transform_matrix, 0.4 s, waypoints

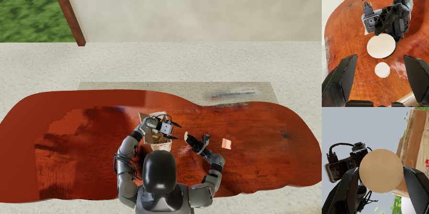R 327 -127 162, 58 75 32, 24 22 -95, 49. L 335 -75 199, -12 -89 -44, -83 34 -45, 56. Camera -127 -7 1117, 57 2 -82, 2 -100 -2
right matrix: 0.776 0.237 0.585 0.327 -0.629 0.216 0.747 -0.127 0.050 -0.947 0.317 0.162; gripper: 0.049
left matrix: -0.548 -0.828 -0.119 0.335 -0.313 0.335 -0.889 -0.075 0.775 -0.450 -0.443 0.199; gripper: 0.056

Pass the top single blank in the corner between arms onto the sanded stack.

right matrix: 0.753 0.168 0.636 0.335 -0.588 -0.263 0.765 -0.139 0.296 -0.950 -0.099 0.139; gripper: 0.043
left matrix: -0.623 -0.775 -0.109 0.337 -0.483 0.491 -0.725 -0.047 0.615 -0.399 -0.680 0.197; gripper: 0.055
